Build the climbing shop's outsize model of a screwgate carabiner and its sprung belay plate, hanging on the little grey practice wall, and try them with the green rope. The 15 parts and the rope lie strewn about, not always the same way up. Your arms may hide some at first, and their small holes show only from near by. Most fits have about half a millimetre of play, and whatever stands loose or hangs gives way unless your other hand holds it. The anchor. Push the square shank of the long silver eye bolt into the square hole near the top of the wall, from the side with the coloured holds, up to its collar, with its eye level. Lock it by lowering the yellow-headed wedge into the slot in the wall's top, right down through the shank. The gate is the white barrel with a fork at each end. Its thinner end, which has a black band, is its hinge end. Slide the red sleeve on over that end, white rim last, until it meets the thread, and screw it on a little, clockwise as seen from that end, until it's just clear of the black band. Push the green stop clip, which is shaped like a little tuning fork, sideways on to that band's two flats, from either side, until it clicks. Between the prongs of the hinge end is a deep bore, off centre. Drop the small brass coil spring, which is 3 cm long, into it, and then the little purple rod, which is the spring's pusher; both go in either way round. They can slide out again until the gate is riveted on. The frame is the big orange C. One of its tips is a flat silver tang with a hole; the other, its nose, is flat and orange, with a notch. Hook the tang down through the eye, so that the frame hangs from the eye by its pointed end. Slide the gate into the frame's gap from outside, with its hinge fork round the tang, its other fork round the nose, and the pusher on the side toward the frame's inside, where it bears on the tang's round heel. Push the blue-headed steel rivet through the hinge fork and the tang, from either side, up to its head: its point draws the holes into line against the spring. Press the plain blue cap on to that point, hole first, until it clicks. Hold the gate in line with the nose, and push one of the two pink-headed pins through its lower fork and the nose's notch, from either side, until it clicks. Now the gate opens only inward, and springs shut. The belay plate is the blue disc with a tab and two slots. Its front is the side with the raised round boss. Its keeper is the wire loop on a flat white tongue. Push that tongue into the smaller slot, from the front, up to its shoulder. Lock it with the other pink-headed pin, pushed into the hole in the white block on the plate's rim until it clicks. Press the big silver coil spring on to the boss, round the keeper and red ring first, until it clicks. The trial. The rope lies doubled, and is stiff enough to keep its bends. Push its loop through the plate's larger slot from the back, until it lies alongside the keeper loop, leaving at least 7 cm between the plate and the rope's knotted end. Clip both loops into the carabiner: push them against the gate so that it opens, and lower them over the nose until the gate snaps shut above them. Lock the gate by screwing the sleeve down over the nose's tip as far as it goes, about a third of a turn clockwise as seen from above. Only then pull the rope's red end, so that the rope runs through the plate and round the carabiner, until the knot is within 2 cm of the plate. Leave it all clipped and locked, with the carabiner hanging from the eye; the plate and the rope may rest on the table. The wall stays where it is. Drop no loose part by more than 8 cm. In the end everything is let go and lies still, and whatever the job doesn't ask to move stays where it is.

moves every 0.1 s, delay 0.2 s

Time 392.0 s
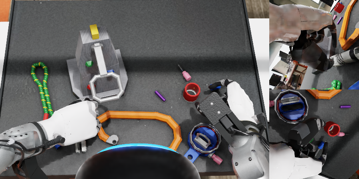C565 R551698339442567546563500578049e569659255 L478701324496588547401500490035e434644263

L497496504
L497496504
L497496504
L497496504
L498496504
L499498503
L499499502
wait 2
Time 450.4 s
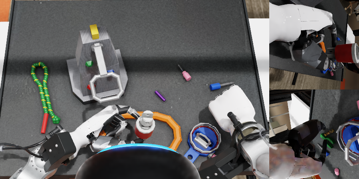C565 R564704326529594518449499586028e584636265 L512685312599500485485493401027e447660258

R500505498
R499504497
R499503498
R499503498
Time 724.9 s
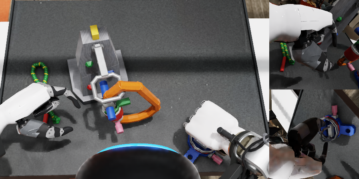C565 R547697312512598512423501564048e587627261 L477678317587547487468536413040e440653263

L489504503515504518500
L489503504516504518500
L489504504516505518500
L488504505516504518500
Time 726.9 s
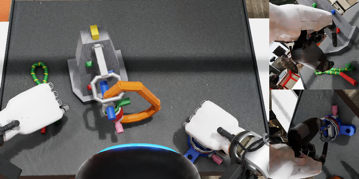C565 R547697312512598512423501564048e587627261 L462695326505592539409520464040e439654257

L495509511511503511500
L493508509508502509500
L493507508506501507500
L492508507505500506500
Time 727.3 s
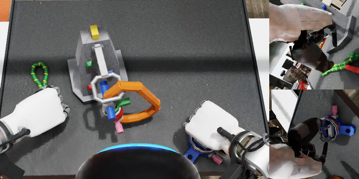C565 R547697312512598512423501564048e587627261 L460699330492584553404508473040e438653255

L494506507505500505500
L493505507505500505500
L493505507505500505500
L493505507505500505500
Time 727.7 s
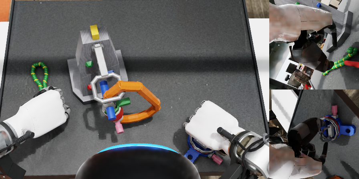C565 R547697312512598512423501564048e587627261 L459702332488582557403504474040e437652256

L494503505503500504500
L494500503
L494499501
L494498502
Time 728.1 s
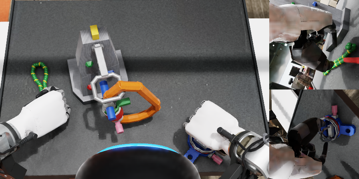C565 R547697312512598512423501564048e587627261 L459704333486579560403500476040e437651258

L494497502
L494498502
L494498502
L495498502
L495498502
L495498502
L495498502
L495498502
L495498502
L496498501
L497499501
hold
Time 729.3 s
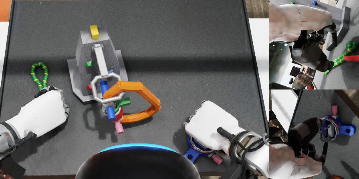C565 R547697312512598512423501564048e587627261 L458703334484578560403500475040e437651258

hold
hold
hold
R500501500500500500491 L499504504501500499500
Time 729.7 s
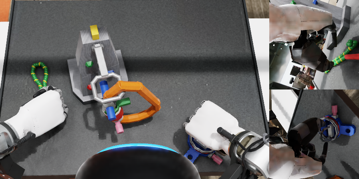C565 R547697312512598512423501564048e587627261 L457704334484578560403499475040e437651258

R500501500500500500491 L498508507502500499500
L498509506
R501501500500500500491 L499510503501500500495
R501501500500500500491 L500509503501500499495
L501507503
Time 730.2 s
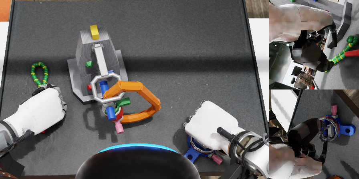C565 R547697312512599512424501564036e587627261 L456705336484577562403501475040e438651260

R500501499500500500481 L500507503e500496509
R500501499500500500481 L501507503e500495510
R500500499500500500481 L501508501
L501509500
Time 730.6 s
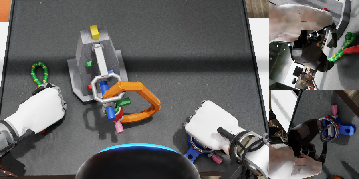C565 R547697312512599513424501564035e587627261 L456707338485576564403501475039e438651262

L500508501
L501506502
L500504500e500497505
L501502499e499496503
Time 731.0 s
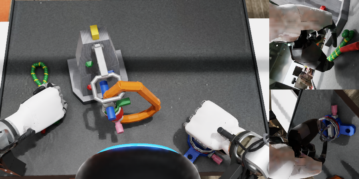C565 R547697312512599513424501565035e587627261 L456709339485576563403502474038e439651264

L501502498
L501502499
hold
hold
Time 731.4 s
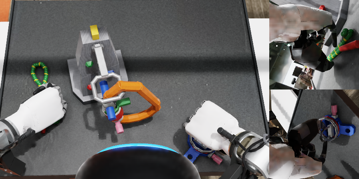C565 R547697312511599513424501565035e587627261 L456709339485576563403502475038e439650265

L501502500500500500495
L501503500500500500495
L500503500500500500489
L501503499499500500490
L501503499499500500489e499496505
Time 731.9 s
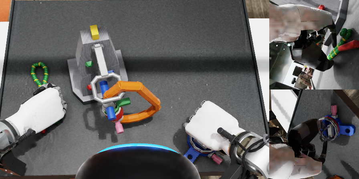C565 R547697312512599513424501565035e587627261 L456710339485576563403502475028e439650266

L502502500500500500489e499496504
L500503499500500500491
L499502499500499500493
L499502499499500500495
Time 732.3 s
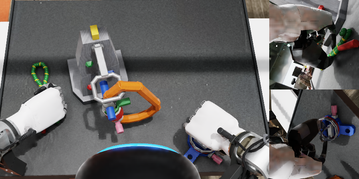C565 R547697312512599513424501564035e587627261 L456710339485576563403502475018e439649266

L500502499499500500495
L500502498499500500505
L500502498
L500502499
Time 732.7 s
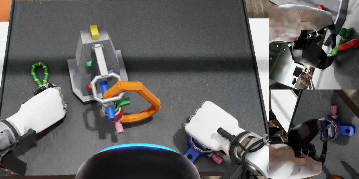C565 R547697312512599513424501564035e587627261 L456710339485576563403502475018e439649266

L500502499
L500502498
L500502498
L500502499
L500502498
L500502498
L500502499
L500502498
L500502498
L500502499
L500502498
L500502498
L500502499
L500502498
L500502498
L500502499
L500502499
L500502498
L500502498
L500502498
L500502498
L500502498
L500502499
L500502499
R500494500 L499493496
R499488500 L499484494
R497483501 L501476494
R495480504 L504472497
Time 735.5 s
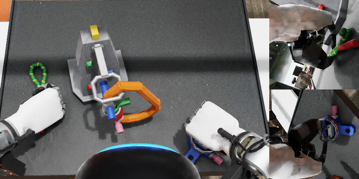C565 R548696310513598511423503564035e587626261 L454709337484577562403500474018e437647265

R494479505 L503472497
R495479505 L502472496
R495481505 L503480499e492484498
R496484505 L503488502e497491501
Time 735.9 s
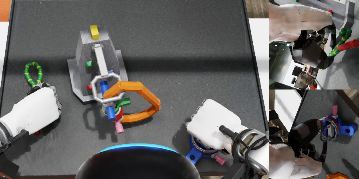C565 R547691310513598511423503564035e588622260 L454700335484577562403500475018e433642262

R496487504 L503496502
R497487505 L500498502
R498490505 L500497503
R498493505 L500497503
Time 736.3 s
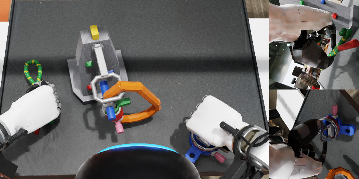C565 R547687310513599511423503564035e588619260 L455698335485577562403501475018e431639262

R498495505 L500497503
R499496505 L500497503
R499496505 L500497503
R499496505 L500497503
R499496505 L500497503
R499496505 L499497502
R499496505 L499498502
R499497504 L500498501
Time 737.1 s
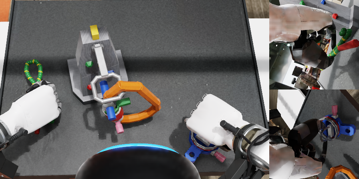C565 R546686311512599511423502564035e588619260 L455698335485577562403502475018e431639262

R500498502
hold
hold
hold
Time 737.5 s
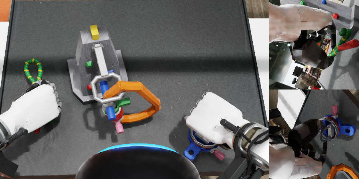C565 R546685311512599512423501564035e588618260 L455697335485576563403502475018e431638261

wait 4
R498498499497503504490 L501496495497494495500
R495495499493505508490 L502491490494489489500
R493493498491507511490 L505487487492486484500
R493492498490508512490 L508486488492486483500
R494493498490508512490 L509487489491486483500
R493492498490508513490 L509487490491485483500
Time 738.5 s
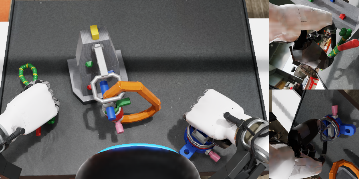C565 R544683311502600503428499569035e588618260 L455694331487583554409512460018e429636258

R494492498490508512490 L508487490490485483500
R493492498490508512490 L508488490490486483500
R493491499491508512490 L507488490489486483500
R493491499491508513490 L507489490489486483500
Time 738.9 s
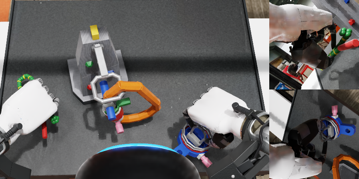C565 R541681310487599492435498576035e587617260 L457690327495591542422523442018e428632256

R492491499491508513490 L507489490488487483500
R493491499490508513490 L507489490488487483500
R492492498490508513490 L506489490488488483500
R491491498490508513490 L507490490487488483500
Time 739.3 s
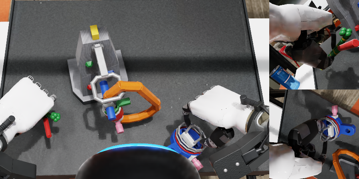C565 R539678309473595483443498582035e587617260 L458687324507595529438527426018e427628254

R491491497490508514490 L507490491487488483500
R491491497490508514490 L508490490487489482500
R491491497490508514490 L507490489487489482500
R491491498490508513490 L507490490487490482500
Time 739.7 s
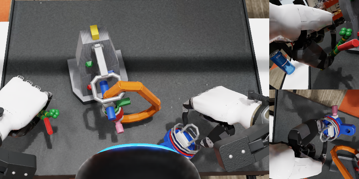C565 R536675308458587476451501587035e587617260 L460684320522596517456525414018e427624253

R491491498490508514490 L507490491487490482500
R491491498490508514490 L507490491487490482500
R491490498490508514490 L504491492487490482500
R490489498490508514490 L504491492487490482500
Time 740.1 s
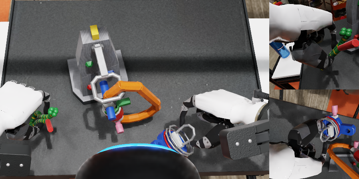C565 R534673307445579471459504591035e588617260 L462681317538592507469519407018e427620253

R490490498491508514490 L504491492487490481500
R491490499491508514490 L504490492488490481500
R491490499491508514490 L504490493488490481500
R491489499491508515490 L504490493489491481500
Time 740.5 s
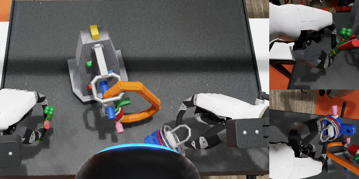C565 R531670306431565469468511594035e588618259 L464678313558581497486507401018e427617252

R493492499494505510490 L502493497493494487500
R496494500497502506490 L500496499497497493500
R498497500499500503490
R498498500
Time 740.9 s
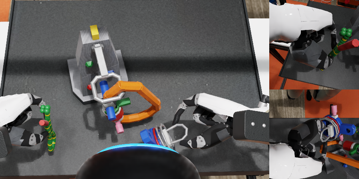C565 R530668306422555469473515595035e588618259 L465676311571570495494499400018e427616252

R498498500
R498498500 L498501500
R498498500
R498498500
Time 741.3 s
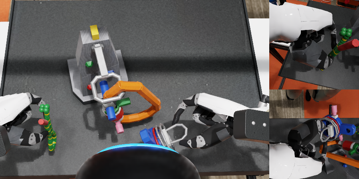C565 R529668306422554469473515595035e588618259 L465676311571570495494499400018e427616252

R499498500
R499498500
R499498500
hold
hold
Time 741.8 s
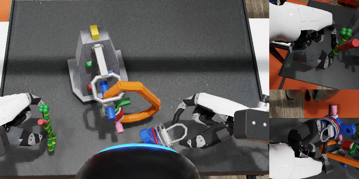C565 R529668306422554469473515595035e588618259 L465676311572570495494499400018e427616252

hold
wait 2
R497497499497503505490 L502497497496497494500
R495494498493506509490 L503495494492494487500
R493493498491507511490 L504492492489493482500
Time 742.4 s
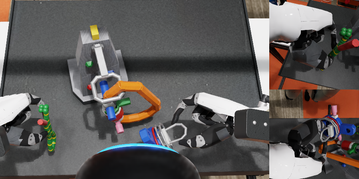C565 R529667306420552469473515595035e588618259 L465676311573568495495498400018e427616252

R491492497490507512490 L504491493489492480500
R491492496490507512490 L505491492490492479500
R492493496490508513490 L505491492490492479500
R492493496490508512490 L505491492491492479500
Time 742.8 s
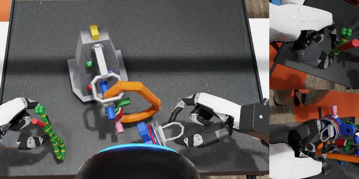C565 R527664305412537472479523595035e588619258 L466674308587550495503485401018e427617251

R492492496490508512490 L505491493492492479500
R490491495490507513490 L505492492492492478500
R491492496490507513490 L505491492493493478500
R494494497494505508490 L505492492493492478500
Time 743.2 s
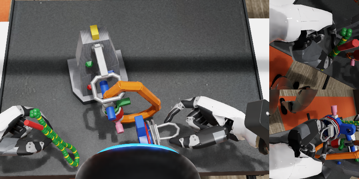C565 R524662305405521478485531594035e588619257 L468671305597526501508473404018e427620249

R496497497497502504490 L505492492494492479500
R498499496 L505493492495492478500
R498501497 L506492491496492478500
R498501497 L507493490497492478500
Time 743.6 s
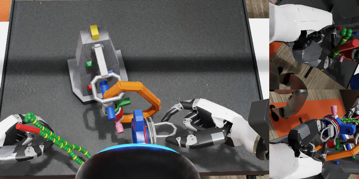C565 R523660305403513482487535593035e588619257 L469669303599501511511464407018e427625246

R498501497 L506493490497492478500
R499501497 L508492490498492477500
R499501497 L508492490499492478500
R499501497 L509493489500492478500
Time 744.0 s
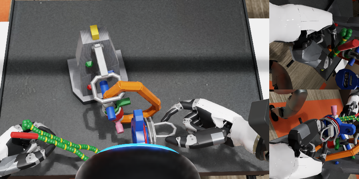C565 R523660305403513482487535593035e588619257 L471667301594476523512459409018e428631241

R499501497 L509493489501492479500
R499501497 L508495491501495486500
R499501497 L508495491501495487500
R499501497 L509495491502494485500
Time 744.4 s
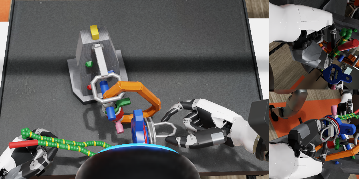C565 R523660305403513482487535593035e588619257 L472665299584457533513458410018e430638237

R499500497 L509495491502495486500e513518484
R499500497 L509496491503494486500e517520484
R499500498 L509496491504492485500
R499500498 L511497492503495488500
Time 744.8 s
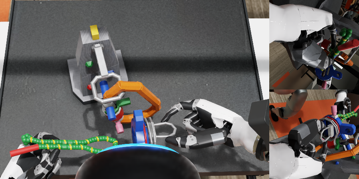C565 R523660305403513481487535593035e588619257 L473664298570442541517458411018e435645232

R499501498 L509498492502500495500
R499501498 L508499493501504499500
R499500498 L508499494500504499500
R499500498 L508499494500503499500
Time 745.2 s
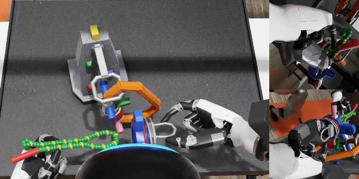C565 R523660305403513481487535593035e588619257 L474663297562435543519460411018e439649229

R499500498 L508498495500503498500
R499500498 L508498495500503498500
R499500498 L508498494500503498500
R499501498 L508498494500503498500
L508498494500503498500
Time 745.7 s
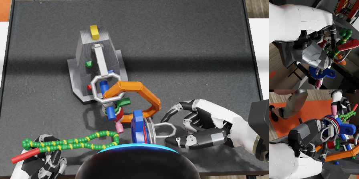C565 R523660304403513481487535593035e588619257 L474663297562435543519460411018e439649229

L508498494500503499500
L508498494500503499500
L507498496500503499500
L505498497
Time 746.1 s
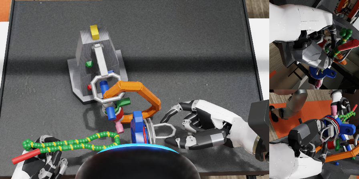C565 R523660304403513481487536593035e588619257 L474663297562434543519459411018e439649229

L505498497
L505498497
L505498497
L505499497
L505498497
L505499497
L504499497
L504499497
L504499497
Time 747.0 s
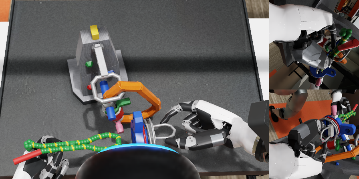C565 R523661304403513481487536592035e588619257 L475663296562434542518459410018e439649229

L504499497
L504499498
L505502499499501499500
L505504501498501498500
L507504501
L509504501
L508502500
L509501499
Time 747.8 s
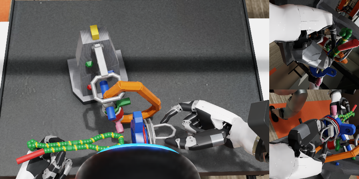C565 R523661304403513481487536592035e588619257 L476664297561434543517458411018e440650229

L509501499
L509500499
L509499500
L508498500
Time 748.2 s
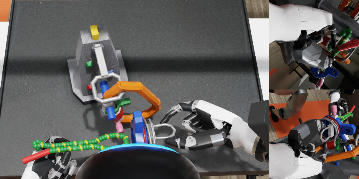C565 R523661304403513481487536592035e588619257 L479665297562434543517457411018e440651229

L509498500
L508498499
L509498499
L509498499
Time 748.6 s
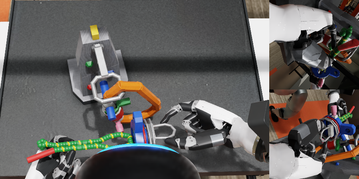C565 R523661304403513481487536592035e588619257 L480665298562434543517457411018e441652229

L510498499
L511498499
L511498500
L510498499
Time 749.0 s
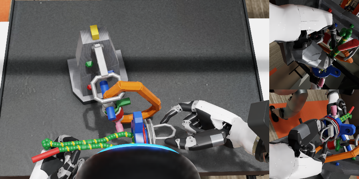C565 R523661304403513481487536593035e588619257 L483665298562435544517457411018e442653229

L510498499
L511498499
L511498499
L511498499
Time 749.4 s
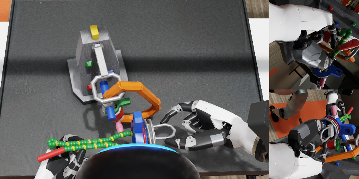C565 R523661304403513481487536593035e588619257 L485665298562435544517457411018e443654229

L512498499
L511498499
L512498499
L512498499
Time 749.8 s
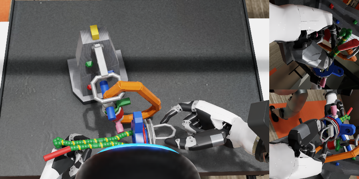C565 R523661304403513481487536593035e588619257 L488665299562435544517457411018e444655230

L512498499
L512498499
L512498499
L512498499
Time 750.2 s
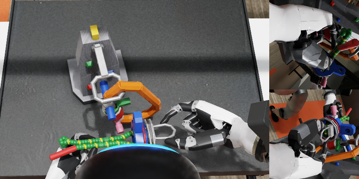C565 R523661304403513481487536593035e588619257 L490665299562435544518457411018e446656230

L512498499
L513499499
L512499498
L512499498
